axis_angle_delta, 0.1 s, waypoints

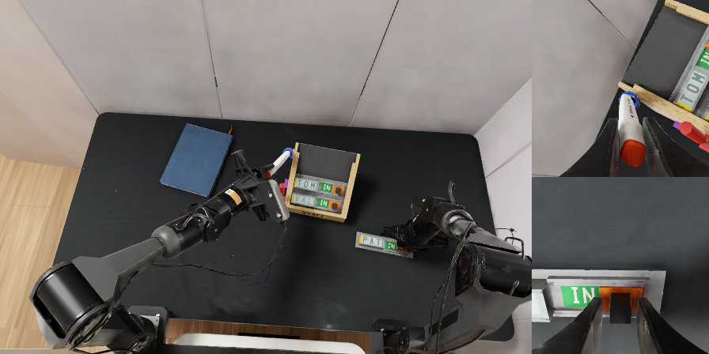R 250 -347 26, -10 2 -99, -15 -99 0, 24. L 351 21 236, 71 -54 -45, -69 -42 -59, 17. Camera -15 18 1012, 41 2 -91, 5 -100 1

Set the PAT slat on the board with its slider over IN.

right position: 0.1 -0.1 -0.3; rotation: -0.13 -0.99 -0.10 1.0; gripper: 2.3
left position: 0.2 0.1 -0.9; rotation: 1.00 -0.10 -0.01 0.9; gripper: 0.0
